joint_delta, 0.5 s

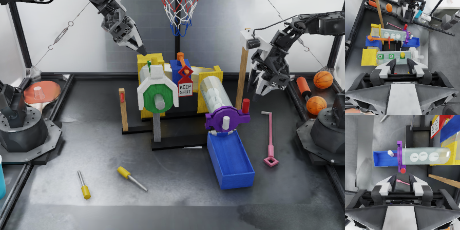R joints -8 -36 45 8 56 -19, 10 -203 192, -7 42 -90, 99 15 0, 38. L joints 11 -23 20 -13 55 3, 36 97 312, -6 -65 -76, -97 -14 20, 36. Camera -830 7 729, 81 1 -59, 1 -100 0

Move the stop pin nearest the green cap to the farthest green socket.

R500500500500500500501 L484503522503471487501
